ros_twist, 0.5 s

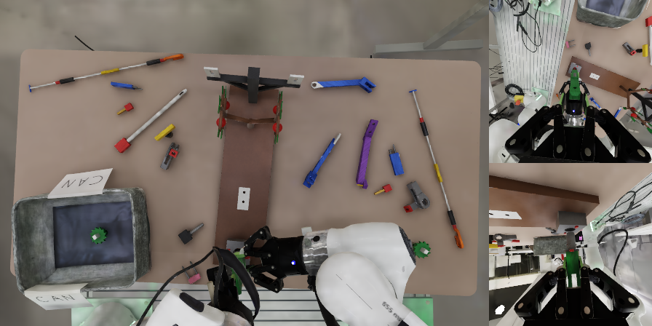R 254 21 124, -22 84 -49, -97 -25 1, 27. L 254 26 304, 0 0 -100, 97 23 0, 42. Camera 455 -8 852, 2 2 -100, -1 -100 -2

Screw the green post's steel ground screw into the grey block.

right_twist: {linear: {x: -0.001, y: 0.000, z: -0.031}, angular: {x: -0.02, y: -0.02, z: 0.02}}
right_gripper: {position: 0.000}
left_twist: {linear: {x: 0.000, y: 0.000, z: 0.000}, angular: {x: 0.00, y: 0.00, z: 0.00}}
left_gripper: {position: 0.042}
